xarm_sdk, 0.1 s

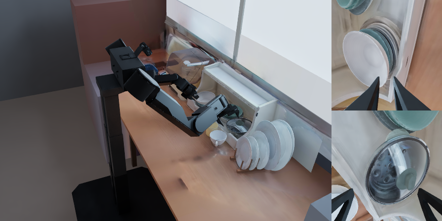R 694 -122 115, 46 -11 -88, 87 -16 47, 99. L 609 186 118, 62 5 -78, -77 -14 -62, 22. Base. Camera -253 -1416 1253, 31 77 -56, 93 -38 0
right.set_servo_cartesian([694.0, -122.5, 115.1, 152.0, 1.5, 78.8])
right.set_gripper_position(841)
left.set_servo_cartesian([609.5, 185.8, 117.5, -141.8, -2.9, -81.8])
left.set_gripper_position(183)
base.move(0.0, 0.0, 0.0)

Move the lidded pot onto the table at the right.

right.set_servo_cartesian([699.5, -126.4, 112.3, 151.9, 1.6, 78.6])
left.set_servo_cartesian([613.3, 187.0, 114.1, -141.7, -2.6, -82.0])
left.set_gripper_position(179)
base.move(-0.1, 0.0, 0.0)
